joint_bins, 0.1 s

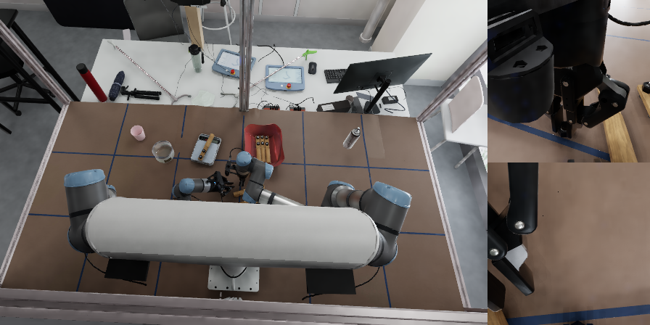R joints 29 -40 73 -83 110 -14, 463 -19 20, -1 0 -100, 99 -12 -1, 19. L joints -24 -119 -75 -172 -97 -14, 418 44 49, 27 -74 -61, -94 -34 0, 21. Camera -155 -25 1609, 42 0 -91, 4 -100 2

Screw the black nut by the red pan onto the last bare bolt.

129 125 139 120 129 114 0 128 128 128 128 128 128 60
